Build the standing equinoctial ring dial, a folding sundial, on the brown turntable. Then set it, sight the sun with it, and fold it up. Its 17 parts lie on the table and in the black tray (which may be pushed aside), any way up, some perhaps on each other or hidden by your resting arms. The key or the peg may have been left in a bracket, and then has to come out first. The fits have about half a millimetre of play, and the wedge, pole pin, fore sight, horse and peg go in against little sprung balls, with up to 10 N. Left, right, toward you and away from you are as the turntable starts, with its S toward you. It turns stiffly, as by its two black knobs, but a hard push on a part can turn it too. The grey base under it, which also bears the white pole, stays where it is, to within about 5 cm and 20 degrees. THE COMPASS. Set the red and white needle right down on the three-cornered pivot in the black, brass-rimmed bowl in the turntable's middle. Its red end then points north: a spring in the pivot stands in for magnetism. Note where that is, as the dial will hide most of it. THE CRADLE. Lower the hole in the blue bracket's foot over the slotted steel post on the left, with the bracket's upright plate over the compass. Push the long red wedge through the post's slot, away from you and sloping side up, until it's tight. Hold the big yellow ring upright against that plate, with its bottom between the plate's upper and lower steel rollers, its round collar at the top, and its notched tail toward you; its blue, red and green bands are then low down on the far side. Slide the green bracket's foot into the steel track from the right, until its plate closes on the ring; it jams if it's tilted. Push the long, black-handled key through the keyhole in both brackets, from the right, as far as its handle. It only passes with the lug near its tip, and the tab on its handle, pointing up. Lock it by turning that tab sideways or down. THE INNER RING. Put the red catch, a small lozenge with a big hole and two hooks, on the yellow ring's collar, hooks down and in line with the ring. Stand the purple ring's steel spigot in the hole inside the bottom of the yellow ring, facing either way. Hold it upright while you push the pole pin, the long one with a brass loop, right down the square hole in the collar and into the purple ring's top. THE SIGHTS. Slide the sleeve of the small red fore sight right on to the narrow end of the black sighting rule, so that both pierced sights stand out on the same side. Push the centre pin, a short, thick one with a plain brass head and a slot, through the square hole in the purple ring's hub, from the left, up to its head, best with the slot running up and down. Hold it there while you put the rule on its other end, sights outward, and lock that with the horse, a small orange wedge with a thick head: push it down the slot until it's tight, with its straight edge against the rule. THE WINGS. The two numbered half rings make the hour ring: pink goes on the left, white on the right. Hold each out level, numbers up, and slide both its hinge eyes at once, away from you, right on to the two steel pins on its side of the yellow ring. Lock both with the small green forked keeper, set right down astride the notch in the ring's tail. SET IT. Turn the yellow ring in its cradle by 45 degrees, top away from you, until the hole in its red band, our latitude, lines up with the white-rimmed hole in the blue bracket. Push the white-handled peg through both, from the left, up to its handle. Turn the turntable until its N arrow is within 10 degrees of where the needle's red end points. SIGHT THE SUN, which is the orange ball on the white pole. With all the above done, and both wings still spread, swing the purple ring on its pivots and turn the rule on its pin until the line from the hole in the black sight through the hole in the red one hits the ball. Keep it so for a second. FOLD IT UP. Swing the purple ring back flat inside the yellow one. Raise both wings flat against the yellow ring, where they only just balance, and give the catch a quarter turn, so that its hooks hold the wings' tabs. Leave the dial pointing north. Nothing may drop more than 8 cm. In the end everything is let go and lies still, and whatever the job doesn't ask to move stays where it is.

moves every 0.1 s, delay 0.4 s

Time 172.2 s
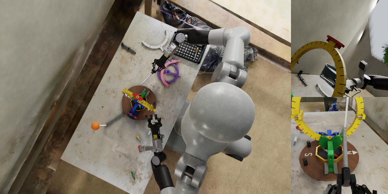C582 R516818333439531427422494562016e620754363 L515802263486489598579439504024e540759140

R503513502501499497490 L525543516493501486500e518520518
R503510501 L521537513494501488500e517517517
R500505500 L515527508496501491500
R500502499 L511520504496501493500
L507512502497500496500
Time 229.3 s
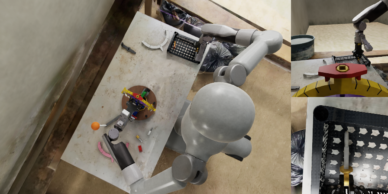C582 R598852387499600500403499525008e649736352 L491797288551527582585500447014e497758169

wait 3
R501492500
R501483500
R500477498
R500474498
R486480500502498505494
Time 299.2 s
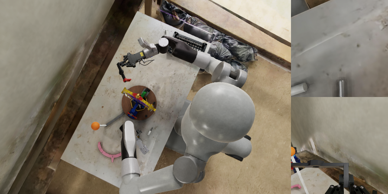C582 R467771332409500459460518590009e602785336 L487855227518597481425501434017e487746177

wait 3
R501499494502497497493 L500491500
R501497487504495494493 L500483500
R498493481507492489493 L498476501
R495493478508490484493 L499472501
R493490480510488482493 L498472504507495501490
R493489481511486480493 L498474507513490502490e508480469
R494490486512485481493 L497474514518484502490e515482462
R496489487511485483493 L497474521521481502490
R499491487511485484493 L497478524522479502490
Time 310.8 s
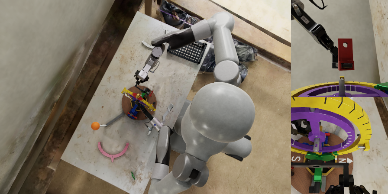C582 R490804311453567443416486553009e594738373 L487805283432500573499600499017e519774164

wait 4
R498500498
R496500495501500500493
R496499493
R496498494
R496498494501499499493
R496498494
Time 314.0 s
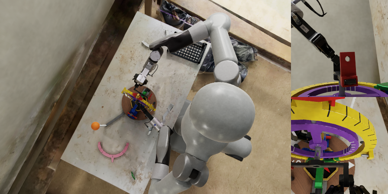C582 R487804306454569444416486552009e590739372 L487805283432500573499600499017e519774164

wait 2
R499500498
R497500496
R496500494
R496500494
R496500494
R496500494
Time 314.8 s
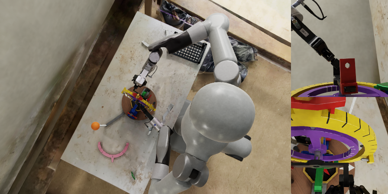C582 R486804304454569444416486552009e588740371 L487805283432500573499600499017e519774164

R496500495
R496500494
R498499494 L502500501
R500500498
hold
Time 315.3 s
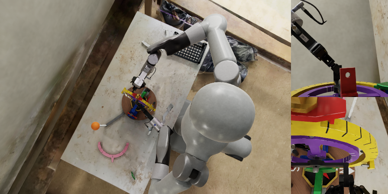C582 R484804302454569444416486552009e586741371 L487805282432500573499600499017e519774164

hold
R500500499499500501517
R500500499499500501517
R501501500500501500513
hold
hold
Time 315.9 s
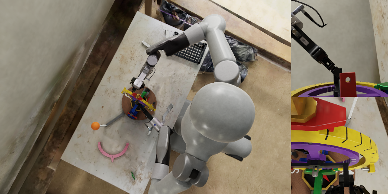C582 R483804300454569444416485552010e585741370 L487805283432500573499600499017e519774164

hold
hold
R505494506
R509488510
R512483516502499500500
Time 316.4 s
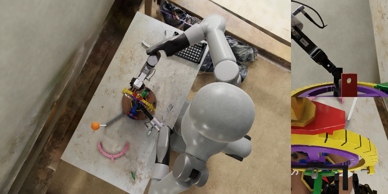C582 R483804300453568444416485552024e585741371 L487805283432500573499600499017e519774164

R514480519503499500500
R525490527510497505500
R537502532516495509500
R546516536517495508500
R547524538516496507500
R546529540515499503500
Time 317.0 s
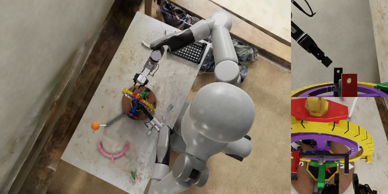C582 R490798307453570446415482550024e593736373 L487805283432500573499600499017e519774164

R545529541514500500500
R542528542512500497500
R541529544511501495500
R539529546511501494500
R538529548510501493500
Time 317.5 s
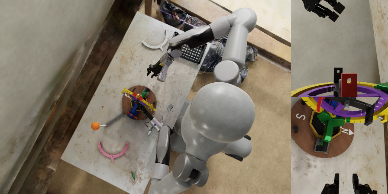C582 R511807326447577465416458534024e616727372 L487805283432500573499600499017e519774164

R537529548509502492500
R537529549509502492500
R537528549508501491500
R537528549507502490500
R536527549507502490500
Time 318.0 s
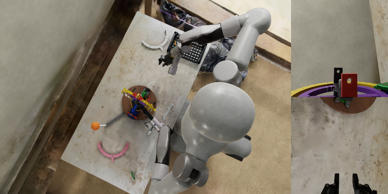C582 R530821349454587482413459526024e627721369 L487805283432500573499600499017e519774164

R536527549507501490500
R532525543506500491500
R529522538505500492500
R522517528504500495500
R516512520504500496500
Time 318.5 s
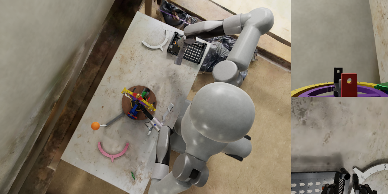C582 R548834374468595496408470523024e629720368 L487805283432500573499600499017e519774164

R510508510502499498500
R507505506501499499500
R504504503
R502502501
hold
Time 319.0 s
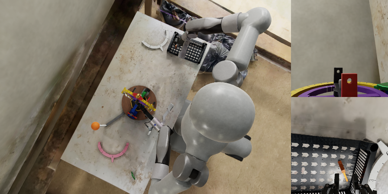C582 R559843390477597504405477520024e627721369 L487805283432500573499600499017e519774164

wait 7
R499506499
R498512499
R497515499
R497515500
R497514500
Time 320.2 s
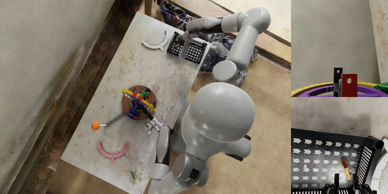C582 R561844391478597504405477520024e626722369 L487805283432500573499600499018e519774164

R498514500
R498510500
R499507500
R499503501500501500477
R500501501500501500477
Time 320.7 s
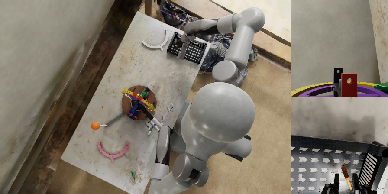C582 R559851391478597504405477519024e622725370 L487805283432500573499600499018e519774164

R500500501500501500488
R500500500500500500494
R500500500500500500494
R500500500500500500494
hold
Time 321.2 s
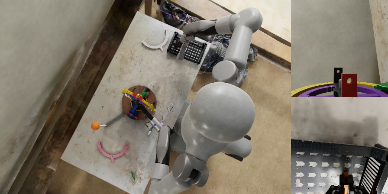C582 R559853391478597504405477520007e621727371 L487805283432500573499600499018e519774164

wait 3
R500492500
R500483500
R498474502
R497470502
R493467495495500502494
R489464488488500502494
R480463476485501502494
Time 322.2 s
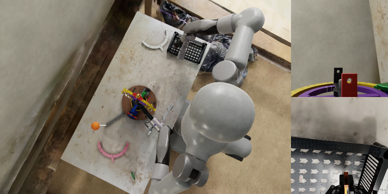C582 R559850391479598504404478520007e623725370 L487805283432500573499600499018e519774164

R473462467483501501494
R470464458482499501494
R467467456482499502494
R467470453481500501494
R467471454481501501494
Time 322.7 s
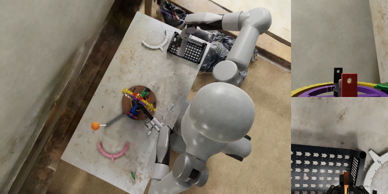C582 R555833382478596485405482525007e627721369 L487805283432500573499600499018e519774164

R467473454481501503494
R467474455480502503494
R468475454479503503494
R467475454479504504494
R469477453479504505494
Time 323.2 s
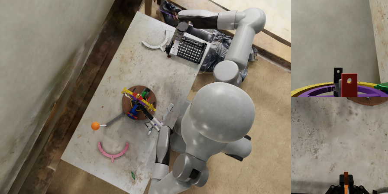C582 R540817357477584452405492531007e622724371 L487805283432500573499600499018e519774164

R468478453479505507494e488518501
R469480452478505508494e489522499
R471482449477505508494
R470482450479505509494
R469480450480505511494
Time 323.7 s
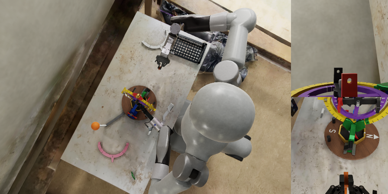C582 R522803333465557426409498541007e614729372 L487805283432500573499600499018e519774164

R473482454482503510494
R477484459485502508494
R482488472489502505494
R488490480491501503494
R492494489495501502494e496514495
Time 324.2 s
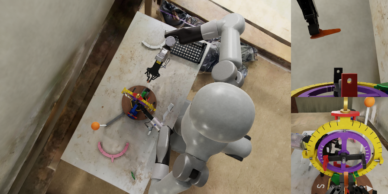C582 R505793309450518415414499551007e607741371 L487805283432500573499600499018e519774164

R495496493497500502494e499511496
R498498497
hold
hold
hold
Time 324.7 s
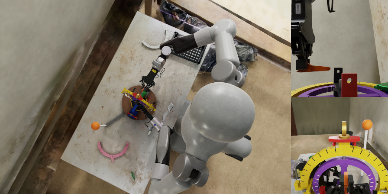C582 R498788297447501415415500553007e601749369 L487805283432500573499600499018e519774164

R497501495
R495504490
R494506487499500501494
R494507487
R495506489
R497505493
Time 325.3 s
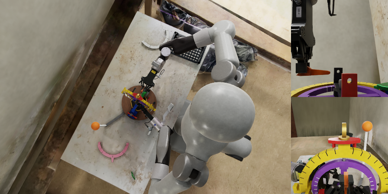C582 R497788296447499415415500553007e600751368 L487805283432500573499600499018e519774164

R499504497
R500502499
hold
hold
hold
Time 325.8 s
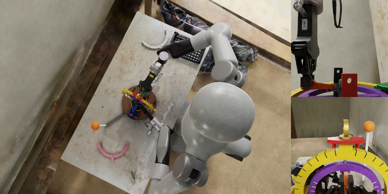C582 R494790291447498415415500553007e597755366 L487805283432500573499600499018e519774164

hold
R500502500
R500503500
R500503500
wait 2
R500501500
hold
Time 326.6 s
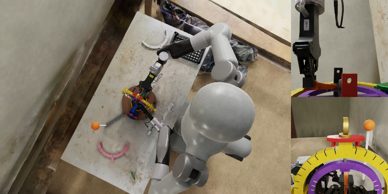C582 R494791291447498415415500553007e596755366 L487805283432500573499600499018e519774164

hold
R501501499
R502501499
hold
R501501500
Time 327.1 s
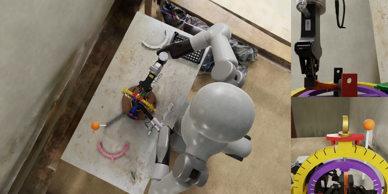C582 R494791291447498415415500553007e596755366 L487805283432500573499600499018e519774164

hold
R500501500
R500501500
R499501500
hold
R500501500
R500502500
R500504500
R500503500
hold
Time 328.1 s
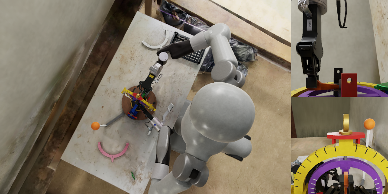C582 R494792291447498415415500553007e596756366 L487805283432500573499600499018e519774164

hold
hold
R500503500
R500506499
R500507499
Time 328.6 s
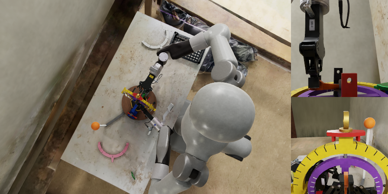C582 R494793291447498415415500553007e596756365 L487805283432500573499600499018e519774164

R500507499
R500507499
R500507499
R500507499
R500508499
R500506500
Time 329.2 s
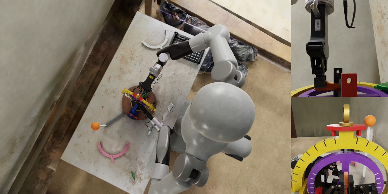C582 R494796290447498415415500553007e595757365 L487805283432500573499600499018e519774164

R500504500
R500504500
R500504500
R500504500
R500504500
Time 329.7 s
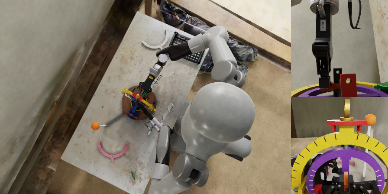C582 R494797290447497415415499553007e594759364 L487805283432500573499600499018e519774164

R501504500
R501504500
R500504500
R500504500
R500504500
R501504500
R501504500
R500504500
R500504500500500499517 L500500500500500500517
R500504500500500499517 L500500500500500500517
R501503500500500499513 L499500499500500500514
hold
L499501498
L499501498
L499501499
R504500507 L504501492
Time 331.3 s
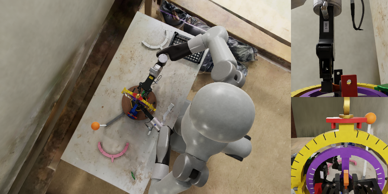C582 R494799290447498415415500553023e594759364 L488805283432500574499600500033e519774164

R508500513 L510501486
R509501517 L515504479500498498500
R508501517 L517504476500497496500
R505500513 L504508469501494488500
R503500509 L491510463502490481500e521487473
R501499505 L477513456502487478500e520482470
R500500504 L468519450501485475500
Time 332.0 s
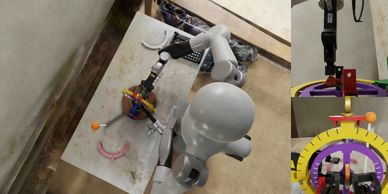C582 R497799294448498415415501552023e596758365 L493805278432500573501600501033e522772160

R499499502 L465519449503484476500
R499499502 L467518451505484477500
R499499502 L470519451507483478500
R499499502 L471519451509483480500
R499499502 L475521450511484481500
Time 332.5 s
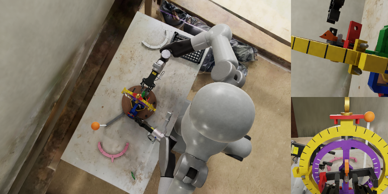C582 R499799297448498415415501552023e598756365 L484812257423525558538592510033e529764147

L476522448512484481500e507473483
L479524446512484481500e505471485
L482525445513484480500
L483527443514486481500
L482526442515487482500
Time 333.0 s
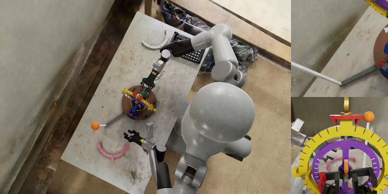C582 R499799297447498415415500553023e598756365 L470823233424548543564565542033e531751138

L484527441514488483500
L484526443514490485500e498485497
L486524447512491486500e504495498
L487522451510491487500
L490516464507494490500
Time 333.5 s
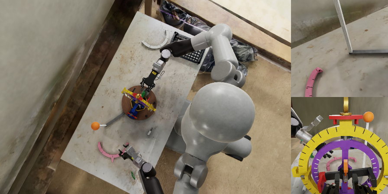C582 R499799298447498415415500553023e598756365 L462836207434563541565521573033e529737133

L491510474504496493500
L492505485503497496500
L494503490501498498500
L497502495
L498500497
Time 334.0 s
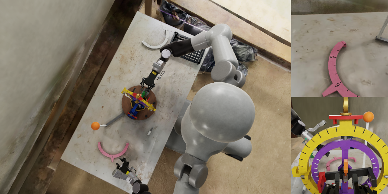C582 R499799298447498415415500553023e598756365 L457846185443568546556491583033e529734132

L499500498
hold
hold
L499500498
L499500498
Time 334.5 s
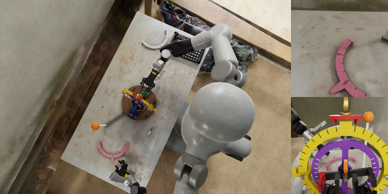C582 R499799298447498415415500553023e598756365 L455847182444569546554488583033e530735132

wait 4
L491497502502499503500
L483494504503499505500
L467492511505499510500
L455491517506499514500
L462503525508497512500
L472515530508497508500
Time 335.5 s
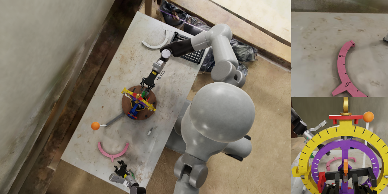C582 R499799298447498415415500553023e598756365 L453847182443567547553488584033e530738133

L483517526505498504500
L487511520503499502500
L489509514
L490509512
L492506509
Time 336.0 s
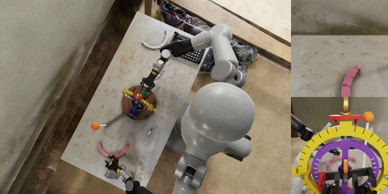C582 R499799298447498415415500553023e598756365 L436849191431552551553489584033e533756140

L494504507
L498502504500500500466
L500501503500500500466
L501501502500501500479
L501501502500501500481
